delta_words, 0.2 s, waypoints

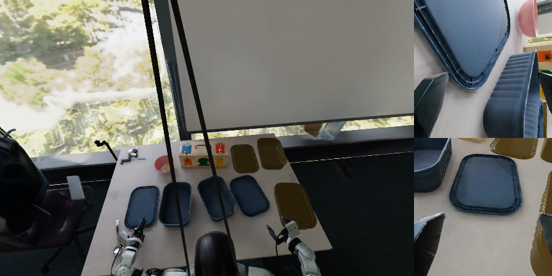R 305 885 297, -39 34 86, 91 0 41, 82. L -348 951 311, 0 41 91, 30 -87 40, 82. Camera 1007, -2 72 70, 100 2 0

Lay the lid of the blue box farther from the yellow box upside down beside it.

R right 0 close 1 L right 8 up 11 near 17 tipnear 1 cw 5 tipleft 10 open 1
